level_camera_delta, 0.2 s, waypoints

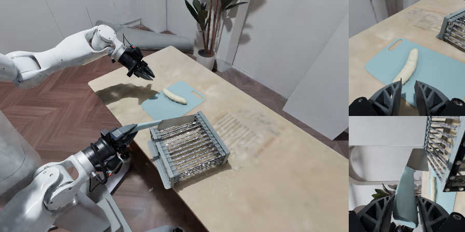R -137 502 353, 69 5 72, -5 100 -2, 29. L -109 566 695, 75 62 -21, -26 -1 -97, 17. Camera 679, 0 78 63, 100 0 0

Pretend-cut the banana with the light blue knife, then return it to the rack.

R501498500500500500471 L501498501500500500499
